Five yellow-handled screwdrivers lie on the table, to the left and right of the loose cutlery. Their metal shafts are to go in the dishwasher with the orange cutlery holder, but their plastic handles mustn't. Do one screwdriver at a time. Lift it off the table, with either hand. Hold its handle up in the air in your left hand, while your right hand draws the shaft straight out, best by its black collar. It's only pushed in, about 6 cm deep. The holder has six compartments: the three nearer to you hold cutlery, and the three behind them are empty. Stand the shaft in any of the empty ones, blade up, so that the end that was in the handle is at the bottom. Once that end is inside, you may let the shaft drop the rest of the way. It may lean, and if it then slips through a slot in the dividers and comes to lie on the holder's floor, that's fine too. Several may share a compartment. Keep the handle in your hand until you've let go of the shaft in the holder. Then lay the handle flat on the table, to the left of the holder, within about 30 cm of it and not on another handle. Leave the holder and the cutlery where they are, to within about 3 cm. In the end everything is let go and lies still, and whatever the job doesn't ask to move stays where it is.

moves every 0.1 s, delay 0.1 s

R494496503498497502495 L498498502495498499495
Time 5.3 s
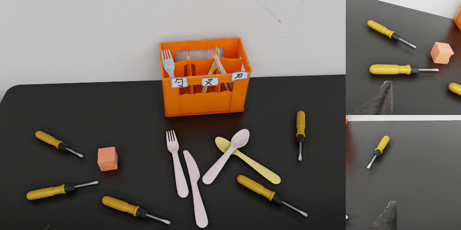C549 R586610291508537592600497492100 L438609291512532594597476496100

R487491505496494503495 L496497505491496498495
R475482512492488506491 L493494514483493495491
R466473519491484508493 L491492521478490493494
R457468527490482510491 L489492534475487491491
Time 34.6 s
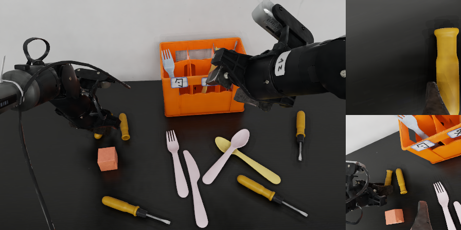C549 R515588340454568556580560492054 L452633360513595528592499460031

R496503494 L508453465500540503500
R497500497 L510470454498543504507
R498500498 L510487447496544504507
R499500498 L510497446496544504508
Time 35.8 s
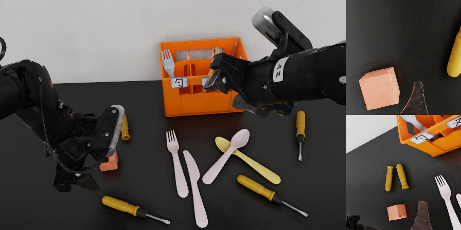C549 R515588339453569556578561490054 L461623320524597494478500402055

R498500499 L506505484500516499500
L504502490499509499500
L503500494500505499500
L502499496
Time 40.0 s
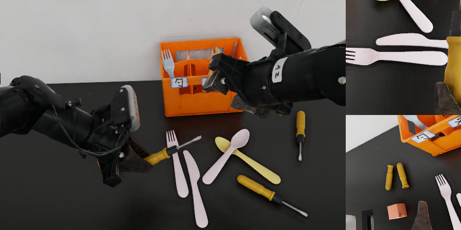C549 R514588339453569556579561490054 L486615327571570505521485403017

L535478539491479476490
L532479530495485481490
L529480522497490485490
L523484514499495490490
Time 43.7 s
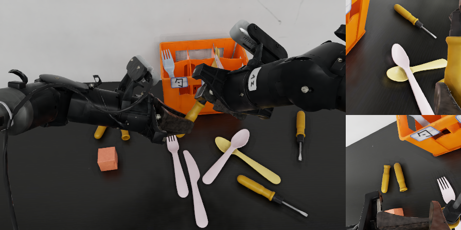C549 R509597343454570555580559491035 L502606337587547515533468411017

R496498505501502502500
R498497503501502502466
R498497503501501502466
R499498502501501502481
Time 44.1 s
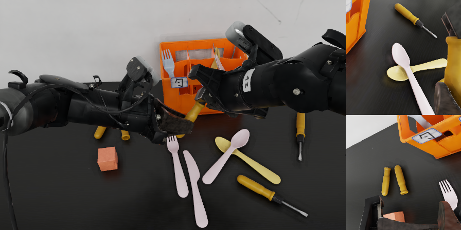C549 R508597344454570555580560491016 L502606337587548515533467411017

R499499502500501502488
R499499502500501502488
R499499502500501502488
R505492506
R511485511
R519477517
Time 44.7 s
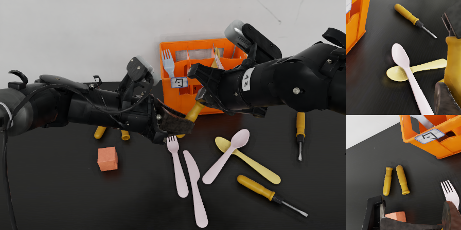C549 R508595345453570555580560492013 L502605337587547516534468412017

R526471522 L499502500
R529467524502501501490 L499503499
R527468522 L500503499
R518472529511498497490 L500503498
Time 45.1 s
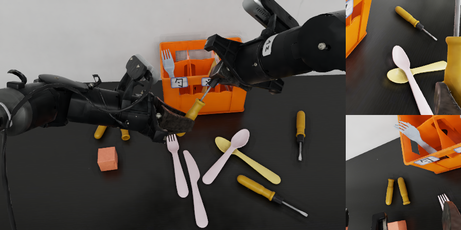C549 R516585352454568556579560492013 L502605337587547516534468412017

R510477537520496493490 L500503498
R499477549530494490490 L492505503498500503490
R494473560538493488490 L484506507496498506490
R488473566542493486490 L471508514494493510490
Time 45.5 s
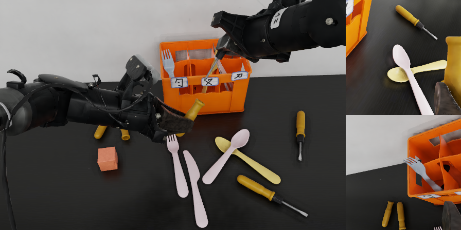C549 R516579366455557569585551514013 L501605338586549516535467412017

R484476568543493485490 L462511520492490513490
R486483565541494483490 L455512523491488516490
R489488562539495481490 L452512525492487517490
R490505545526495482490 L451514525492485517490
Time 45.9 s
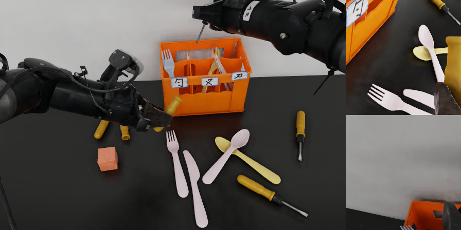C549 R511577386456534583589526537013 L490607343577561519547466419017

R490520529515495482490 L451516526492485517490
R494529516503497486490 L451518526492484517490
R497530510496498489490 L451519526492484517490
R501529507491499492490 L451520525492483518490
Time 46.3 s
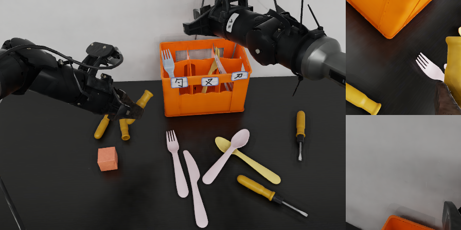C549 R508587396458532585589500545013 L474611351559577524567470432017

R502529505488500493490 L450520526493483518490
R503523503488501496490 L450521526494483518490
R504516503490501497490 L450522526494483517490
R504507502494501499490 L451525525494482517490
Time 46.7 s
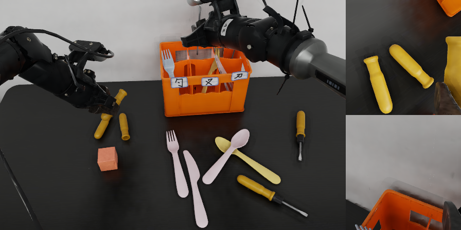C549 R508596397460547579589498546013 L459617359539588526583479448017

R504500502 L453527524495482518490
R504497502500501502516 L458532521494483517490
R504496502500501503516 L462536519494484517490
R507489500501502503512 L473535514496488513490
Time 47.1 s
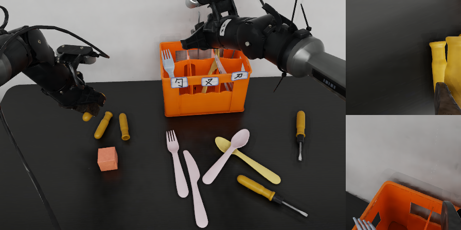C549 R508597396460549578589498546021 L447625364520595525593490464017

R511481497501503503500 L482533510498492510490
R522476484497506502500 L492526508500496506490
R532473473493508502500 L497522507501499503490
R543481459487512501500 L498519504
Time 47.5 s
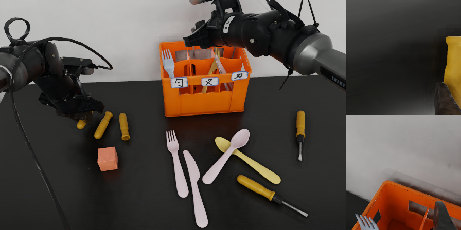C549 R512592392463551578590500543027 L441635366508597523596498474017

R550491451484514501500 L498519503
R553504448482517501505 L498514503
R555514448482518500505 L499509503
R555523450482520500508 L499506502501501502516
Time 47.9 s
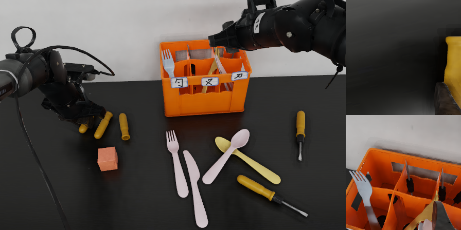C549 R527591375475565572596506528032 L441639367508597523597498474017

R555528451483520499506 L499506502501501502516
R555531453484521499507 L499506502500501501512
R555531453485522498505 L499505502
R552536457486523498507 L500496500502503500500
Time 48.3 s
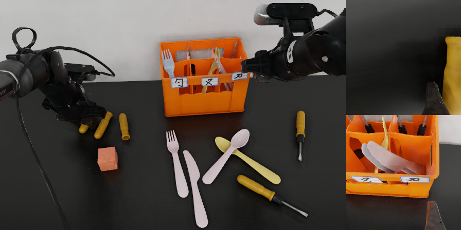C549 R544600359492578562600506506041 L441639367508597523597498474031

R550540459487523498505 L502488499503506499500
R542544467488521498507 L511474493505512497500
R534545473489519498506 L518461489507516494500
R525539480491516499508 L528454479508521492500
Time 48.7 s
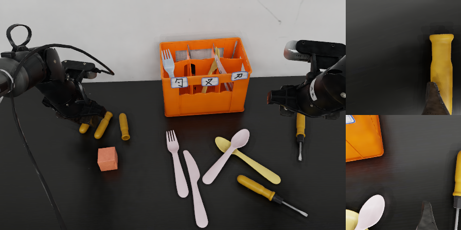C549 R555612348505585552599502486050 L444634365512596525594497467031

R519537484492513499505 L536452471508525490500
R514530488494510499500 L543455465508528489507
R511524491496508499500 L549457462509529488507
R508514494497505500500 L553461459510529487508
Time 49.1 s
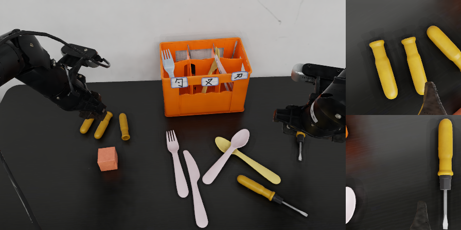C549 R560622343513589544597499474055 L455617356531591529582490443036

R505508496498503500500 L555463458511529486505
R504506497 L556467459511529486507
R504505497 L557469460512529486505
R503505497 L554476465511526487507
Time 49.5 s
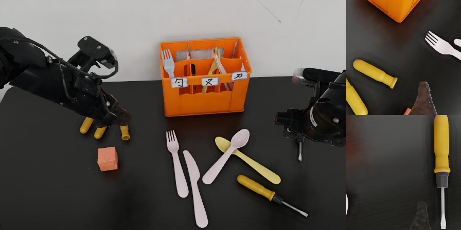C549 R561623343514589543596498472055 L475603342556579526555488417046

R504505497 L550482468510523488505
R504505497 L542489475508519490507
R503505497 L536493479507516491506
R503505497 L526496485505512494500
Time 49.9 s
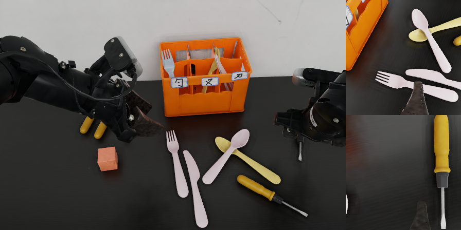C549 R561623343514589543596498472055 L488598334569570520535491407054

R504505497 L519498489504509495500
R504505497 L511500494502505497500
R504504497 L506501496501503499500
R504504497 L503501497
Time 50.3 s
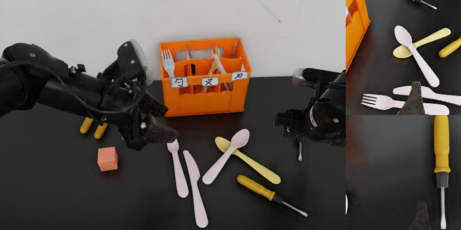C549 R561624343514589543596498472055 L494597331574565516527494404055

R503505497 L502502498
R504505497 L501502498
R504504497 L501502498
R503504497 L501502498
R504505497 L501502498
R503504497 L501502498
R504505497
R504505497
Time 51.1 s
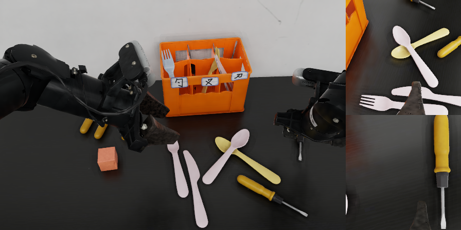C549 R561624343514589543596498472055 L494598330574565516526494404055

R504504497
R504504497
R503505497
R504505497
R504504497
R504505497
R503505497
R504504497
R503504497
R503505497
R504504497
R504504497
R504505497
R503504497
R505513501499502501493
R506522504499502501493
R507532509499502501489
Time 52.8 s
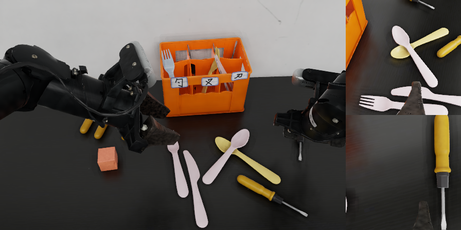C549 R561625343514589543596498472051 L494598330574565516526494404055

R507537511499503501492
R507533510500503501492
R506526508500502501495
R506519506
